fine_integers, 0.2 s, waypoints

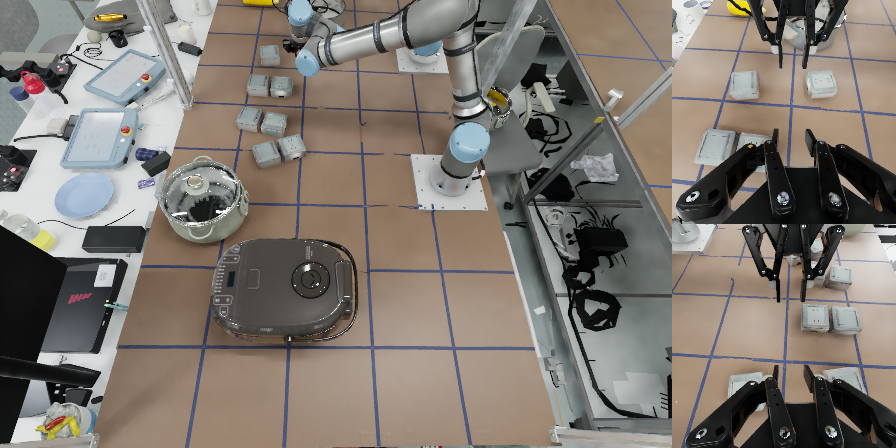R 563 -278 157, -4 45 -89, 100 6 -1, 43. L 557 -134 159, 3 -55 -84, -100 -7 0, 44. Camera 469 1124 1033, -4 -48 -87, -100 0 5
56336,-27800,15728,-18878,-20094,-4477,4318,55697,-13368,15897,19613,-18338,5796,4392

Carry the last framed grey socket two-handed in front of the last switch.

51356,-35759,10465,-18092,-20478,-4474,4355,55702,-13362,15897,19614,-18337,5797,4347
